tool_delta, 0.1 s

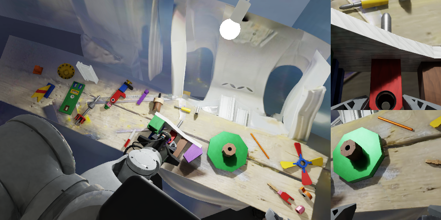R 289 766 -24, -5 79 61, 84 36 -41, 56. L 9 931 217, 34 78 52, 83 0 -56, 24. Camera 972, 0 94 33, 100 0 0

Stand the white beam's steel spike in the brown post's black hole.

R500500500500500500499 L528501479496502516476
